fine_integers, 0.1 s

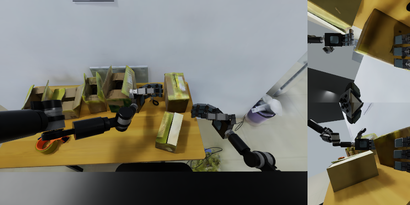R 450 -250 164, -11 99 13, -50 -17 85, 114, tips -109 -42 144, -161 -172 126, -135 -193 125, -108 -212 118. L 594 -29 191, -18 -95 24, 48 -30 -82, 114, tips -110 43 144, -159 171 125, -134 193 125, -107 212 117. Base. Head 0 54. Camera 42 2 855, 58 0 -81, 0 -100 0
44952,-24962,16402,-6084,17877,20958,11400,-10925,-4222,14363,-16067,-17188,12567,-13504,-19322,12549,-10810,-21152,11789,59447,-2909,19137,6508,16582,-22248,11400,-10968,4270,14373,-15924,17149,12472,-13383,19323,12487,-10699,21151,11690,0,0,0,-5,9487

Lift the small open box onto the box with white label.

42983,-24527,15203,-5862,17729,20587,11387,-10985,-4237,14352,-16062,-17170,12491,-13493,-19299,12499,-10801,-21137,11768,59451,-2889,19139,6513,16571,-22263,11398,-10906,4337,14353,-15917,17134,12432,-13374,19298,12418,-10685,21117,11617,1,-3,32,3,9462
